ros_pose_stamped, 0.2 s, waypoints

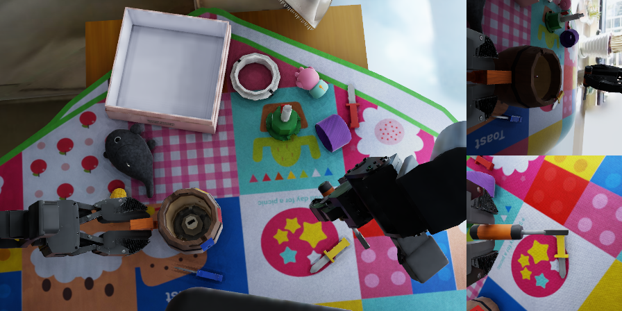R 303 -155 109, 18 15 -97, -53 85 4, 20. L 288 153 67, 2 -88 -47, -100 -2 0, 16. Camera 144 16 1115, 23 -2 -97, -9 -100 0
right_pose: {position: {x: 0.3029, y: -0.1555, z: 0.1089}, orientation: {x: -0.273, y: 0.954, z: 0.050, w: 0.109}}
right_gripper: {position: 0.0204}
left_pose: {position: {x: 0.2881, y: 0.1526, z: 0.0669}, orientation: {x: 0.614, y: -0.600, z: 0.365, w: 0.360}}
left_gripper: {position: 0.0161}

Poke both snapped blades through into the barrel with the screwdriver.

right_pose: {position: {x: 0.2984, y: -0.1764, z: 0.0828}, orientation: {x: -0.271, y: 0.956, z: 0.043, w: 0.100}}
right_gripper: {position: 0.0000}
left_pose: {position: {x: 0.2883, y: 0.1527, z: 0.0669}, orientation: {x: 0.615, y: -0.600, z: 0.364, w: 0.359}}
left_gripper: {position: 0.0000}
